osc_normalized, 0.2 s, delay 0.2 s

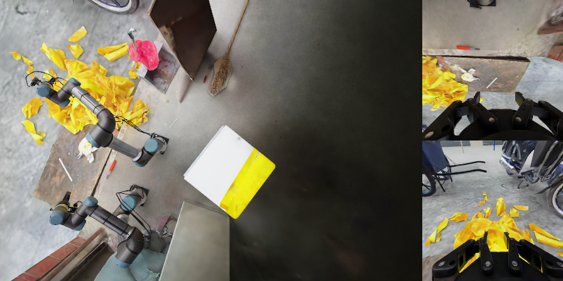R 885 -421 524, 59 -22 -78, -35 -94 0, 44. L 375 314 612, 46 2 -89, -2 100 1, 87. Camera -464 -387 2109, 1 -4 -100, -94 -35 0

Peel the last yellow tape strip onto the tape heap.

[-0.364, -0.087, 0.115, 0.022, 0.014, -0.119, 0.01, 0.000, 0.000, 0.000, 0.000, 0.000, 0.000, -1.00]
